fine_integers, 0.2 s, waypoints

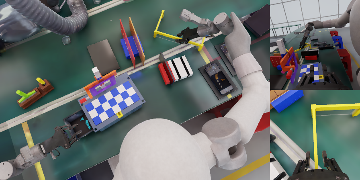R 520 -418 65, 44 45 -77, 72 -70 0, 29. L 256 206 265, 12 -99 2, -99 -12 -9, 20. Camera 90 43 1037, 26 -12 -96, -42 -91 0
52007,-41752,6540,-25227,-10651,-9016,2881,25566,20576,26530,12371,-12043,13727,2033

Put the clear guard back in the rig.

51885,-41601,5739,-25292,-10632,-8926,2954,25538,20536,26546,12391,-12051,13777,2144
